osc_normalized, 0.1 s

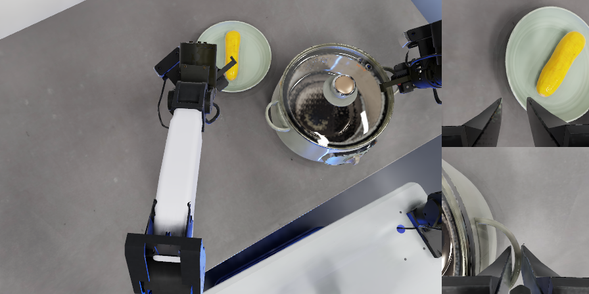R 296 -361 112, 35 -6 -93, -16 -99 1, 8. L 479 15 99, 43 -26 -86, 11 -94 34, 23. Camera 184 124 809, 21 -10 -97, -45 -89 0

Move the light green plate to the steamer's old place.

[0.000, 0.000, 0.000, 0.000, 0.000, 0.000, 1.00, 0.025, 0.000, -0.022, -0.019, -0.005, 0.008, 0.45]
